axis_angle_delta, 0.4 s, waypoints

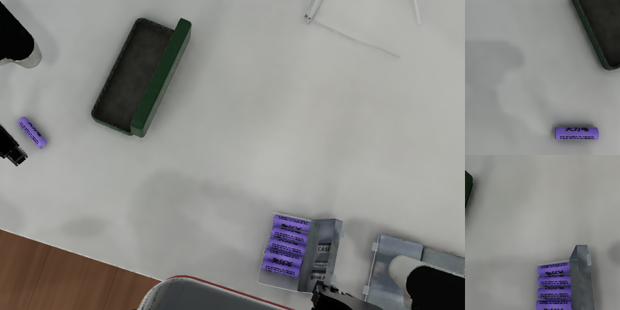R 180 -79 59, 32 46 -83, 6 -88 -46, 9. L 254 369 69, 0 0 -100, -52 -85 0, 58. Camera 96 16 1017, 22 6 -97, 28 -96 0

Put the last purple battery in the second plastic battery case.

right position: 0.0 0.0 0.0; rotation: -0.37 0.47 0.80 0.1; gripper: 0.3
left position: 2.7 -1.6 -3.9; rotation: 0.05 -0.16 -0.99 0.5; gripper: 5.9
